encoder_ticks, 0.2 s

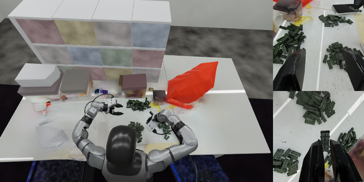R joints -74 -79 68 -9 7 -25 54, 269 -110 155, 12 46 -88, 51 73 45, 11. L joints -58 60 -38 12 -48 24 -60, 331 73 170, 15 -89 -43, -97 -22 11, 53. Camera -110 -48 1073, 55 3 -83, 7 -100 1
1202,1147,2824,1949,2131,1763,2661,11,1392,2733,1611,2188,1498,2321,1361,53

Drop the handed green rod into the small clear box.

1144,1215,2783,2057,2179,1630,2689,0,1338,2685,1612,2167,1477,2341,1330,53
